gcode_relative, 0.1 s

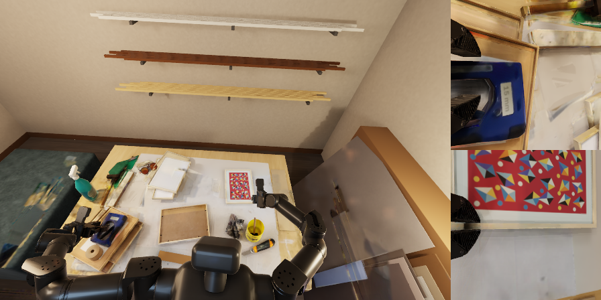R 602 -230 35, 53 3 -85, 6 -100 0, 8. L 329 697 84, 56 -11 -82, -20 -98 0, 51. Camera -122 -14 1241, 70 1 -71, 5 -100 4

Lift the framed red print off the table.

T1 G91 G1 X0.7 Y0.1 Z3.1 A0.0 B0.0 C0.0 S0.0
T2 G91 G1 X-0.9 Y-0.5 Z5.5 A0.0 B0.0 C0.0 S51.9
